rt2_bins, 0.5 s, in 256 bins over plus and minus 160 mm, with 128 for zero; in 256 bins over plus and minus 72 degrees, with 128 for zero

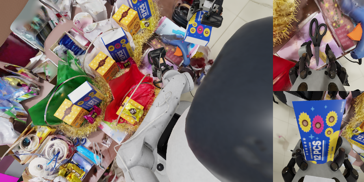R 238 -418 214, -14 37 -92, 94 34 0, 104. L 279 -214 31, 46 -31 -83, -57 -82 -1, 43. Camera 219 69 975, 9 -12 -99, -82 -58 0

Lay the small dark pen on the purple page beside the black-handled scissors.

0 128 128 128 128 128 128 48 60 136 156 125 146 84 204
